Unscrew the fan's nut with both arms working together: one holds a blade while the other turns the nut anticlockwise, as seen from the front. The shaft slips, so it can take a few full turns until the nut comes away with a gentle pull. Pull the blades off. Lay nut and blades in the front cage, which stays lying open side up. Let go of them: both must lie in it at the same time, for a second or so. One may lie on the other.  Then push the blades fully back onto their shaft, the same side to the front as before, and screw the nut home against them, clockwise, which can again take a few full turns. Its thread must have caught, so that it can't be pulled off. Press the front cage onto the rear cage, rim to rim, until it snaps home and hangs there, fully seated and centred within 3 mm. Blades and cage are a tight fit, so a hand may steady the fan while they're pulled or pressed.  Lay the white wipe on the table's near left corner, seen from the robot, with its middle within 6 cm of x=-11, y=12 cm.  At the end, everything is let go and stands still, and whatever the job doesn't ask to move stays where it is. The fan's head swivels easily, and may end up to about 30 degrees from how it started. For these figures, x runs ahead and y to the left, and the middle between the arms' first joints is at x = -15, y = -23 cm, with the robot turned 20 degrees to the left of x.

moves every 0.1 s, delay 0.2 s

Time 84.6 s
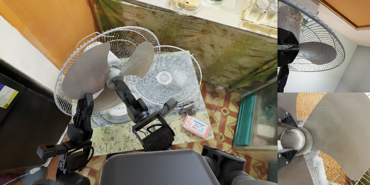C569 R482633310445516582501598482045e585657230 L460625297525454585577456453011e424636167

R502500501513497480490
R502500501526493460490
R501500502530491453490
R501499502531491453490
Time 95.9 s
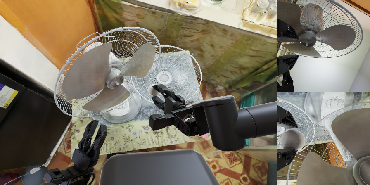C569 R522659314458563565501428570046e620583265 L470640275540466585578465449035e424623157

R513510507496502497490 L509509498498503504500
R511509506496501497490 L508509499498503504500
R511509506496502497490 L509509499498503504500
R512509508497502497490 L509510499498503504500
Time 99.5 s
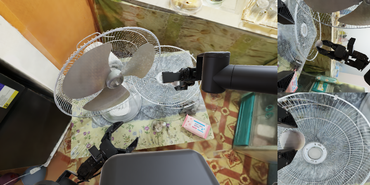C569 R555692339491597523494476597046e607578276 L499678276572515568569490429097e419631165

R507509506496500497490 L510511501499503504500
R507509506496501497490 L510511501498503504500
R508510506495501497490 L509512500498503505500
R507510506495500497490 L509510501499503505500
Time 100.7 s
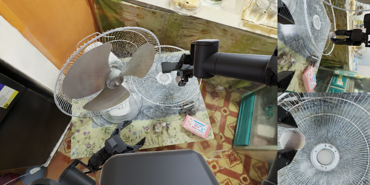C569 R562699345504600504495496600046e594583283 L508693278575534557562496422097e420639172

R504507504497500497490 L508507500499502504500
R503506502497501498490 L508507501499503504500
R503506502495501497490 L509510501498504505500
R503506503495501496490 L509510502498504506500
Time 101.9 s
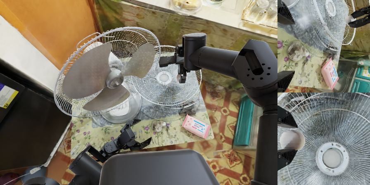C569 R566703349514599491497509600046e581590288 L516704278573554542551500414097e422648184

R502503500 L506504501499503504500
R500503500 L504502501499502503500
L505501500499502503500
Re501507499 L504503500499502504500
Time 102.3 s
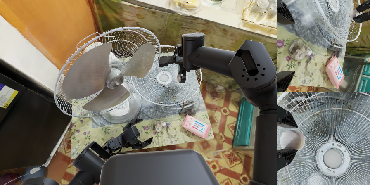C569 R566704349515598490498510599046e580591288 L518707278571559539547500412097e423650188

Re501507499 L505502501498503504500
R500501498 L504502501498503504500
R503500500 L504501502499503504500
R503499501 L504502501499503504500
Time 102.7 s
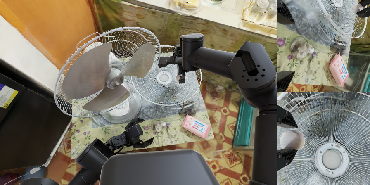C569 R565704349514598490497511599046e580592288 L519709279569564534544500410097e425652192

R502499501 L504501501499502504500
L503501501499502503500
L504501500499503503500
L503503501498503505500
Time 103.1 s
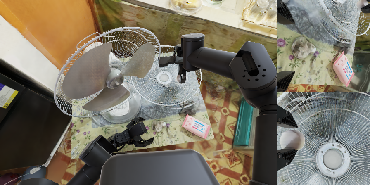C569 R566704349515598490497511599046e580592288 L520710278566568530541500409097e426655197

L503503501498504506500
Re502506499 L504502502498504505500
Re502506499 L503502501498503505500
R498501499 L502502501499503505500
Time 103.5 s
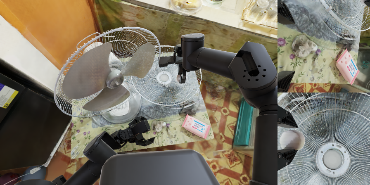C569 R566704349515598490497511599046e581592288 L521711279562575524536500407097e427657204

hold
hold
hold
hold
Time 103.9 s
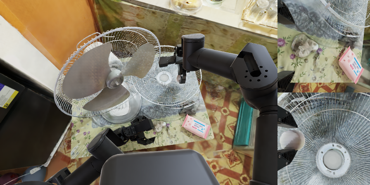C569 R566704349515598490498511599046e581593287 L522711279560577522534500406097e428658208

hold
hold
hold
hold
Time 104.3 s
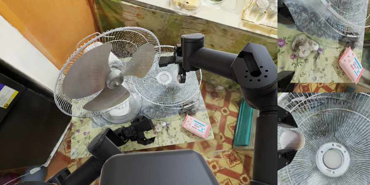C569 R565704349515598490497511599046e581593287 L522712279560577522534500406097e428658208

R501504499 L503503501
R502508499 L505507503
R502511499 L508509505
R500513499 L509510505
R499513498 L510510505500499499500
R498513498 L509509504
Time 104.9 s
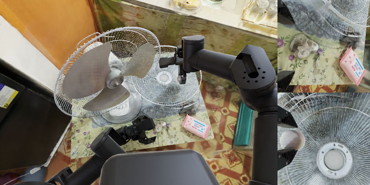C569 R567707349515598490498511599046e581596287 L524715280560577522534501406097e430659209

R499512499 L508509504
R498513498 L509510505
R498513498 L510510505
R498512498 L508509504
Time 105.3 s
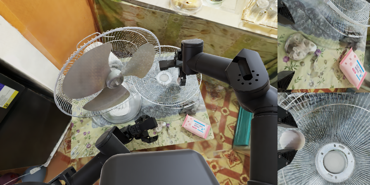C569 R568712348515598490498511599046e580599287 L528719282560577522535500406097e433660210

R498511499 L508509504
R498511499 L509511504
R497508499 L507507502
R497506500e498510498 L505504501e499500509
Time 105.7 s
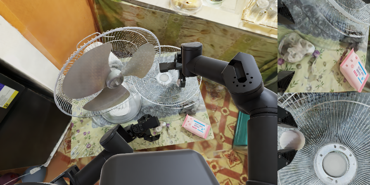C569 R569717347515598490498511599046e579602286 L531724284560577523535500406097e436660212

R497505500e499509498 L504503502e498500510
R498505497499501500529 L500503502500500501460
R500503497499500499529 L500501501500500501460
R498502498500499500523 L500500500500500500460
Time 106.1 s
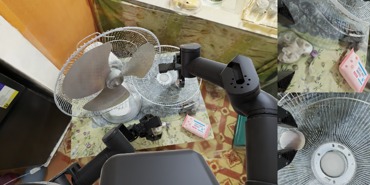C569 R569718348515598490498511599051e579605286 L532725284560577522535500406091e437661214

R497500500500499500508 L500499501500500500473
L500500500500500500479
L500500500500500500479
R497500500 L500500500500500500479
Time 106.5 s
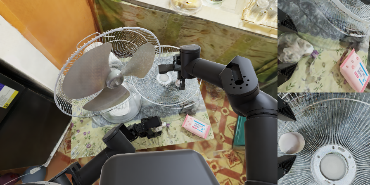C569 R569719347516598489498511599074e579605286 L532725284560577522535500406067e437661214

R498500500
hold
hold
R498492501 L499490500
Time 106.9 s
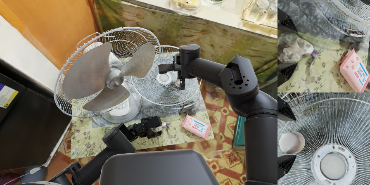C569 R568719347516598489498511599074e579604286 L532725284560577522535500406067e436661214

R497483502 L497481499
R497469504 L495466500
R499459506 L493457499
R499464507 L496461501
R500473506 L497471501
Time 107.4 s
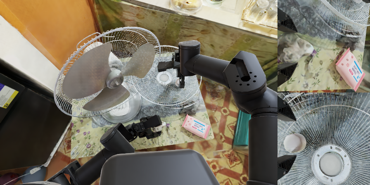C569 R565708348516598489497512599074e580599287 L530714283559578522535499406067e435660215

R501487501 L498485500
R503495501 L500494501
R504500499
R504500500
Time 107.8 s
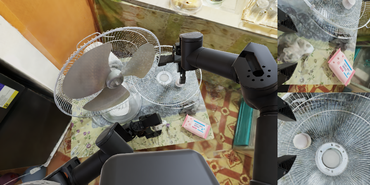C569 R564701349516598490496511599074e582593287 L530706283560577522535500406067e434660217

R504500500
R503500500
R502500500
hold
hold
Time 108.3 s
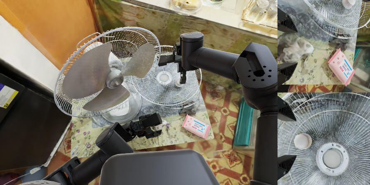C569 R565701349516598490497511599074e582593287 L530706283560577522535500406067e433660217

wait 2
R500500499501502501500 L494500498
R499500499502503502500 L488500496500499499490
L490501497
R498499501501503502500 L490501496
R498498502502504503500 L489500495
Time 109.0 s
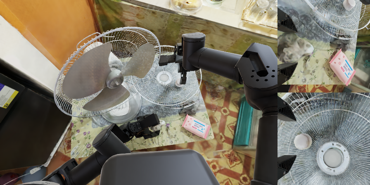C569 R565702349514599490500510600074e584593287 L526706282560577523536500407067e430659214

R499499502503504503500 L486501494
R498500500502504502500 L486501494
R497499500502503502500 L486501495
R497500500502503502500 L489500496500499500490
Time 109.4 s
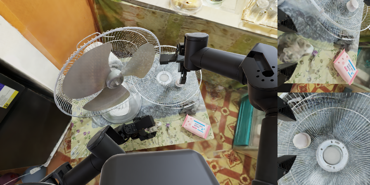C569 R565701349510599492505507600074e586592286 L521706281560577523536500407067e427658211

R498499499502503502500 L488501496
R497499499502503503500 L487501495
R498499499502504503500 L485501494
R498499500502504503500 L486500494499499499490
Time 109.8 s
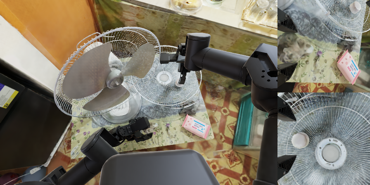C569 R564701349506600495510504599074e588592286 L515706279560577524536501407067e422655207

R497500500502503503500 L486501495
R498500500502504502500 L485502495
R498500499502504502500 L486501495
R497500499502503503500 L487501495
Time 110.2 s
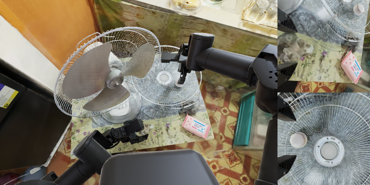C569 R563700350503600497515502599074e591592285 L511706277560576524537500407067e418653203

R498499499502503503500 L487501495
R498499499503503502500 L486501494500499500490
R496499498503503502500 L485501494
R496499498502504503500 L486502494
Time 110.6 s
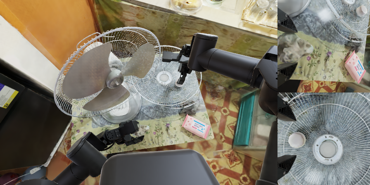C569 R562700350499600501519499598074e593592284 L505706276560576524537500407067e414650200

R497499499502504503500 L485502495
R498499499502503503500 L485501495499499500490
R497500498502503503500 L485501495
R498500499502503502500 L487501496
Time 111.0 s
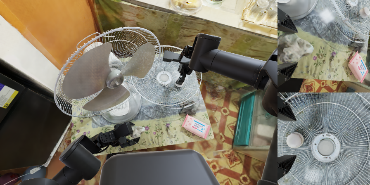C569 R561700349495600504524498597074e596592282 L499707274560576524538500407067e410646195

R497499498502503503500 L486502496
R496498498503503503500 L486502495
R497499498503504503500 L485502495
R496499498502503503500 L485501495500499500490
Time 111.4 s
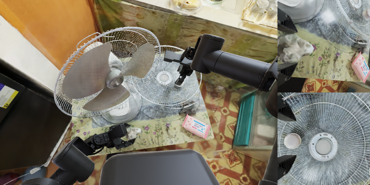C569 R560699349491599508528495596074e599593281 L494707272560576524538500407067e407642192

R497499498502503503500 L485501495
R497498498502503503500 L485502494
R497499498502503503500 L485502495
R497499498502503502500 L485503496
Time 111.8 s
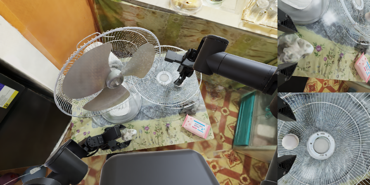C569 R559698348487599511533494594074e602594279 L489707270560576525538500408067e404638188

R497499497502503502500 L485503496
R495498498503503503500 L484503495
R496498498503503503500 L484503495499499500490
R496498497502503503500 L483503495
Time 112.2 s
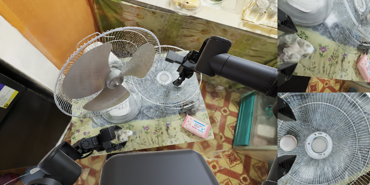C569 R557698348484598515537491592074e605595277 L483707269560576525538500408067e402633185

R496498497502503503500 L484503496
R496498497503503503500 L484503496
R496498497503503503500 L484502495
R497499497502502503500 L484503495
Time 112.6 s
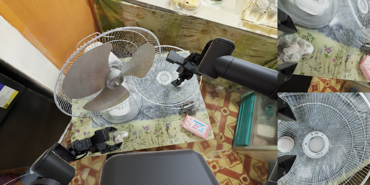C569 R556697348480596520542490590074e608596275 L477707268560576525539500408067e400629183

R496498497502502503500 L484503496500499500490
R495497497503502503500 L484502496
R494497497503502503500 L484502496
R495497497503502503500 L484502496
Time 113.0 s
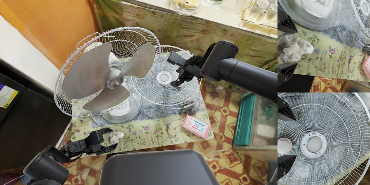C569 R554696347477594524545489588074e611597272 L472707266560575526539500408067e399625180

R494497497503502504500 L483502496499499501490
R494497496503503504500 L483502496
R495498496502503503500 L484502496
R495498497502502503500 L485502497500499500490
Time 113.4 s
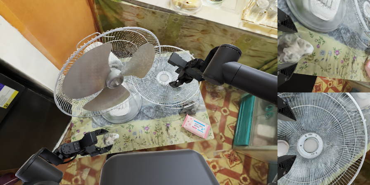C569 R553695346474592529549487586074e614598270 L466707265560576526540500408067e398622178

R494496497503502503500 L485502497
R494496496503502503500 L484502496499498500490
R493496496503501504500 L483502496
R494497496503501504500 L484502497
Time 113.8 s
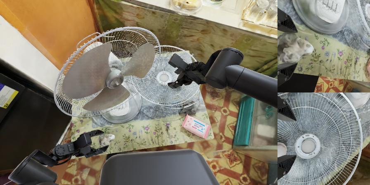C569 R550694345471590533552487584074e616599267 L460708264560576526540500409067e397619176

R495497495503502503500 L484502497
R494496495503502503500 L484501497500498500490
R493496496503502503500 L483501496
R494497496503502503500 L485502496
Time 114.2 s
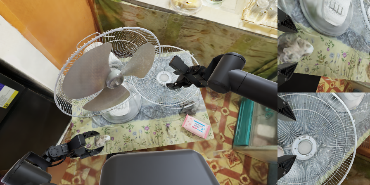C569 R548692343467587537555486582074e619600264 L454708263559576527541500409067e398617174

R494496495503501504500 L484503497
R494495495503501504500 L484503497499498500490
R494495495503502503500 L483503497
R492495494503502504500 L484503496500498500490
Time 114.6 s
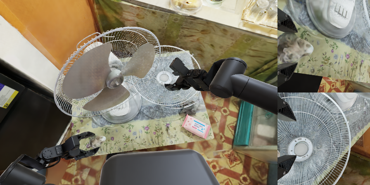C569 R546691342464583542558485580074e621601261 L449708262559576527542500409067e398615172

R492495494503501504500 L484503496
R493496494503501503500 L484503496499497500490
R493495495503501504500 L483502497
R494496495502501503500 L487502497
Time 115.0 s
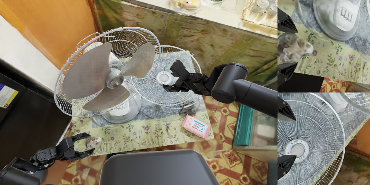C569 R543688340460579547560485578074e623602258 L442709261559576529544500410067e399614171

R494496494503502503514 L487505497500498501490
R489493492505501505514 L487507497
R490493490504501505510 L486509496
R491493490504501505500 L486509497499498501490
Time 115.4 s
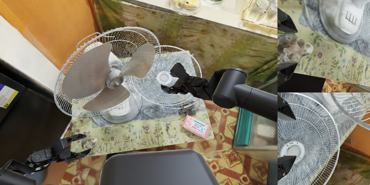C569 R540686338457574551563484576084e625602255 L438710260558576530545500411067e399614170

R489492491504501505500 L486508498
R492495492503501504500 L489506498
R491495492503501504500 L492507499
R491494491504501504500 L495509500
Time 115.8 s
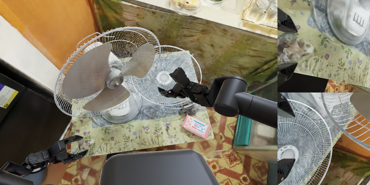C569 R536683335452568556565484575087e627603252 L433713259557577530546500411067e399614171

R490494489504500504500 L496510500500499500490
R491494489503500504500 L496510499
R491493490503500504500 L496510499
R490493490504500504500 L496510499
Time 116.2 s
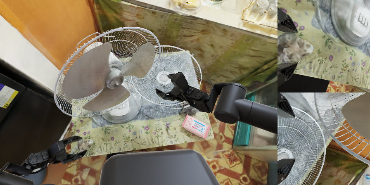C569 R533680332449562560566484573087e628604249 L432717259557577530547500412067e399616172

R493496492503501503500 L497507500
R493496491502501503500 L498505500
R492493491503500503500 L499505500
R490493490503500504500 L499506500
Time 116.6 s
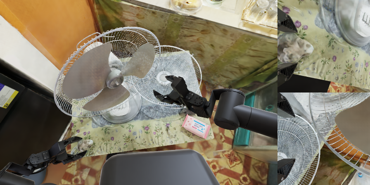C569 R529677330446556563568484572087e629605247 L431720258557577530547500412067e399618173

R491493490503500504500 L499506500
R491493490503500504500 L499506500
R491493490504500504500 L499506500
R490493490504500504500 L499506500
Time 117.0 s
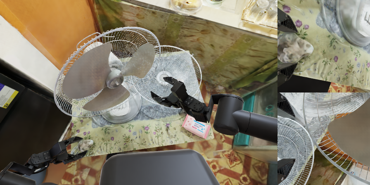C569 R526673327443549566569484571087e630606245 L431722258557577530547500412067e399619173

R491494490503500503500 L499504500
R491492490503500503500 L499503500
R490491490503500504500 L499502500
R491492490503500504500 L499502500
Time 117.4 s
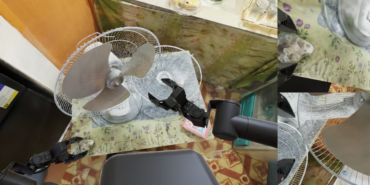C569 R522669324441542569569483570087e630607244 L431723258557577530547500412067e399620174

R491492491503500503500 L499502500
R490492491503500503500 L499502500
R489491490503500504500 L499502500
R490493491502500503500
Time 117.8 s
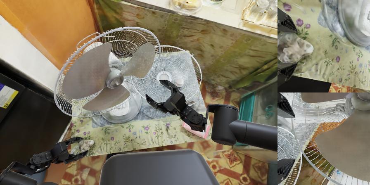C569 R519666321439536571570483569087e630609243 L431724258557577530547500412067e399620174

R490493492502500503500 L499501500500499500526
R488490492503499504500 L499501500500499500526
R487490490503499504500 L499501500500499500522
R488490491503500504500 L499501500500499500509
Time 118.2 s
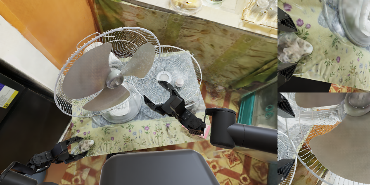C569 R516662319438530572571483568087e629610243 L431724259556577530547500412083e399620174

R487490490503500504500
R488490490503500504500
R487490490503500504500e496510498
R489492492503500503500e497510498
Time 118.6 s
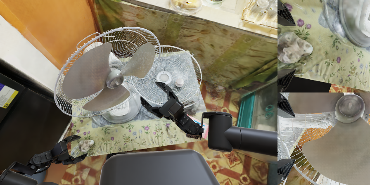C569 R513658316437523574572483567087e628612243 L431725259556577531548500412092e399620174

R490491493503500504500 L500498500
R489489493503500504500 L500496500
R488489493503500504500 L500495499
R488488492504500504500 L500496498
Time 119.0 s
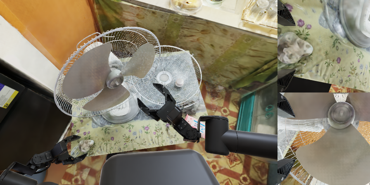C569 R510654313437516576574483566087e627615243 L431724259556577531548500413092e400620174

R488489492503500504500 L500496499
R488489492503500504500 L500495499
R488488492503501504500 L500495499
R490491493502500503500 L500496499
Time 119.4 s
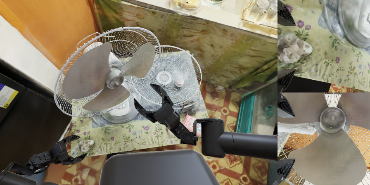C569 R506649311437508577575482564087e625619244 L430722259556577531548500412092e399619173

R479478488507501507500 L498484500
R469464484512503512500 L497471501501501499500
R465466481510502513500 L500464510502503496500
R471472485508502511500 L503464517503504494500
